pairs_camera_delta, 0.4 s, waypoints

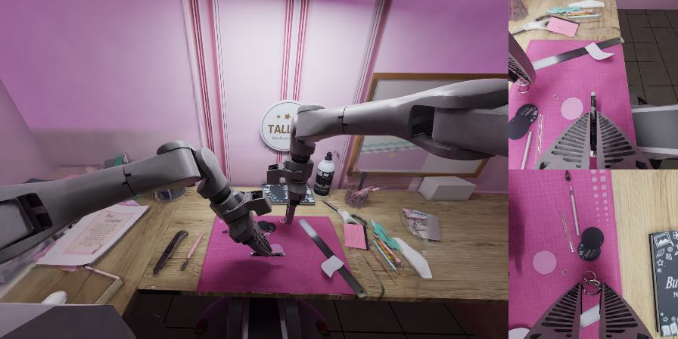R 125 172 744, -5 86 51, 13 -51 85, 33. L 40 245 614, 50 75 43, -1 51 -86, 7. Base. Camera 584, 0 -86 -51

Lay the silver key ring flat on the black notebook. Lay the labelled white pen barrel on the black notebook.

R: position x=+0 y=+0 z=+0 rotation rx=+0.0 ry=+0.1 rz=+0.0 grip=-2 | L: position x=+0 y=+0 z=+0 rotation rx=-0.2 ry=-0.1 rz=-0.1 grip=-4 | base forward=+20 left=+0 turn_left=+0.0
